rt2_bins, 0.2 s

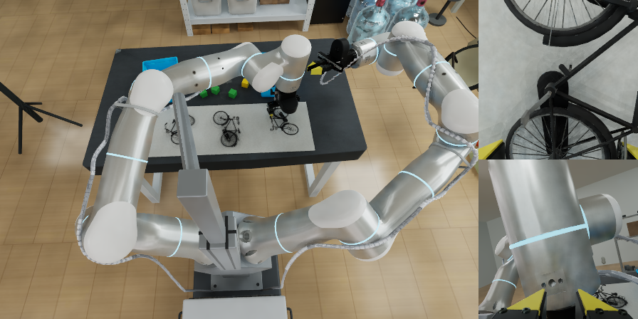R 584 -330 248, -41 90 11, 87 43 -24, 18. L 552 -229 35, -2 1 -100, -28 96 1, 76. Camera -174 -47 1000, 45 1 -89, -3 -100 -2

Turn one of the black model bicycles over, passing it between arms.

0 128 128 128 128 128 128 202 125 136 161 113 145 148 146
